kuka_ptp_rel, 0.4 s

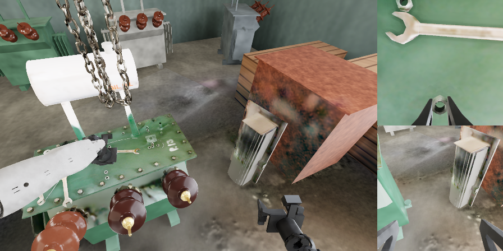R joints 32 -2 -2 125 -4 -26 1, 440 -235 140, 92 2 -39, 1 -100 -2, 89. L joints 55 53 -81 -69 104 39 -27, 683 421 38, 35 3 -94, 10 -100 0, 16. Torso joints -275. Base. Camera 158 59 775, 72 -1 -69, 0 -100 1

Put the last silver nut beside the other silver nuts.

L: PTP_REL {A1 2.20, A2 6.78, A3 -6.49, A4 -4.50, A5 -20.12, A6 1.62, A7 23.93}
L: GRIP(0.0)
